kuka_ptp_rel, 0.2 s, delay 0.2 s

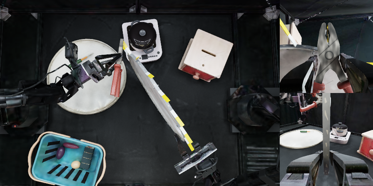R joints 51 20 32 111 -95 -35, -85 -139 149, 84 52 -15, 53 -85 2, 10. L joints 13 -8 53 -25 -49 -69, 159 66 254, 53 -85 2, -3 0 100, 33. Camera -2 8 857, 9 -2 -100, -1 -100 1

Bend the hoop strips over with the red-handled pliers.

R: GRIP(0.0)
L: PTP_REL {A1 0.86, A2 -0.61, A3 0.03, A4 2.18, A5 1.40, A6 5.98}
L: GRIP(0.0)
